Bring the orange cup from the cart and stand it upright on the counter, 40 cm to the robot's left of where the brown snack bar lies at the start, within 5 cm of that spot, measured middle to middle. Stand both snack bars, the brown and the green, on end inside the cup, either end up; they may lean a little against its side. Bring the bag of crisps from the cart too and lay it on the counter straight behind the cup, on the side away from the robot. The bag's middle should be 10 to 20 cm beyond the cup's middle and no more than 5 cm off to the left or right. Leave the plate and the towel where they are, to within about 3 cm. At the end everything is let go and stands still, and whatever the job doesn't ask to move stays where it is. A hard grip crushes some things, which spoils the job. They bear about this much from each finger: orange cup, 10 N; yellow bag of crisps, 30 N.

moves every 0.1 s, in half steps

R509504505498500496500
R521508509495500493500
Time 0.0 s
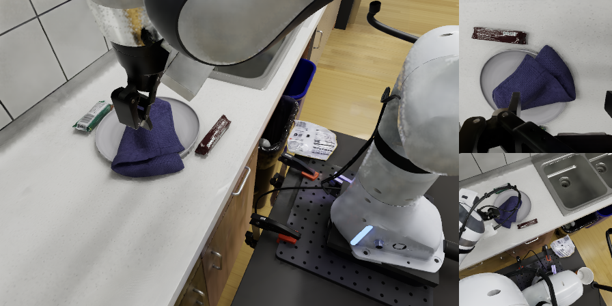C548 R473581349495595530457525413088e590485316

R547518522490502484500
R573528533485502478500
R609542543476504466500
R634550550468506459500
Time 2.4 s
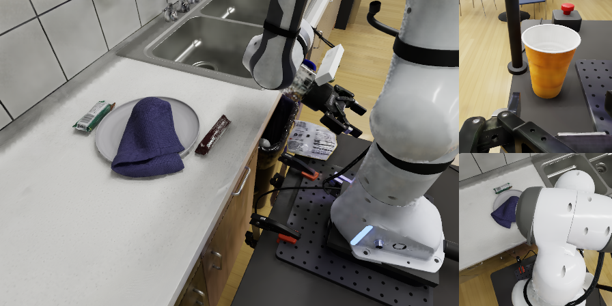C548 R589632391584538462459499409088e546495371

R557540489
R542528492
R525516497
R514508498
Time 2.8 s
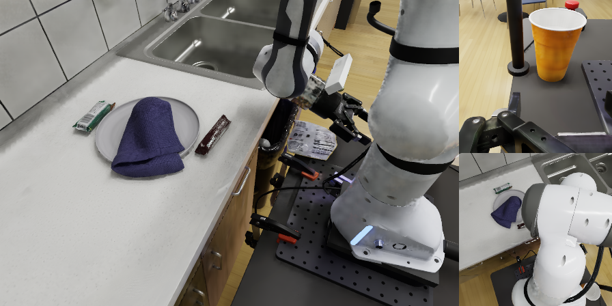C548 R594636390584538461459498409088e546498375

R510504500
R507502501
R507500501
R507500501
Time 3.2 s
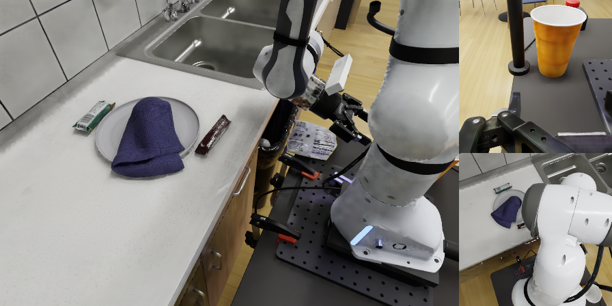C548 R595637390584538462459499409088e546498375

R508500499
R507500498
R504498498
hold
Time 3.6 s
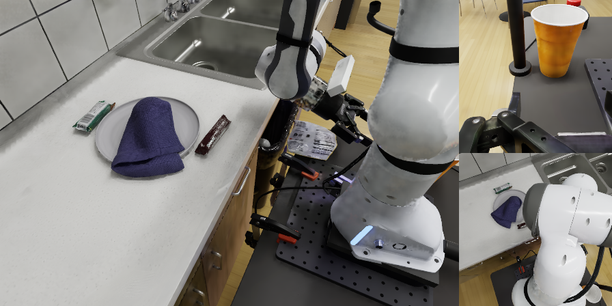C548 R596637390584538462459500409088e546498375

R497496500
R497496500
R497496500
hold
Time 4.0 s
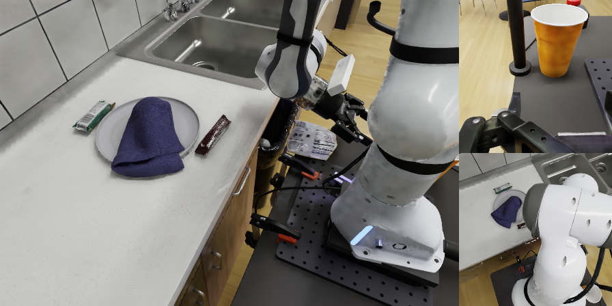C548 R596637390584539462459500409088e547498375

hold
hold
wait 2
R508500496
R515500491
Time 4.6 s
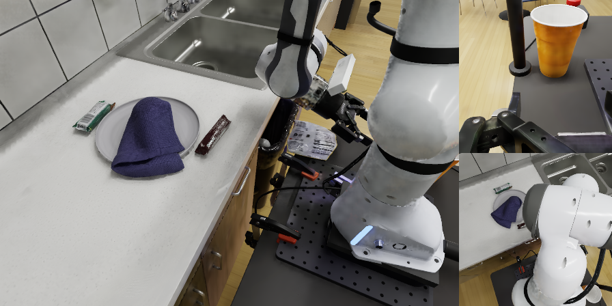C548 R596636390584539462459500409088e547497375

R535502479
R552504470
R569506458
R580506451
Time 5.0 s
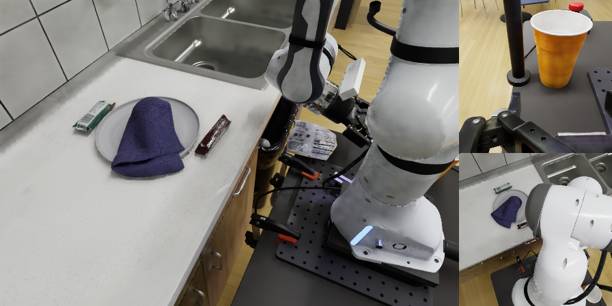C548 R603637385585538463460500408088e549497375

R584508446
R582508445
R578516450
R575522455
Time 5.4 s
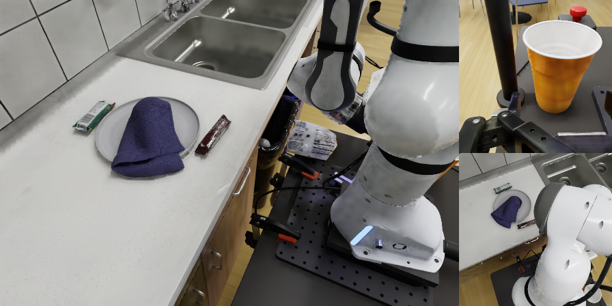C548 R616639378584539463460499408088e553497377

R571530462
R572536468
R571536472
R568536475
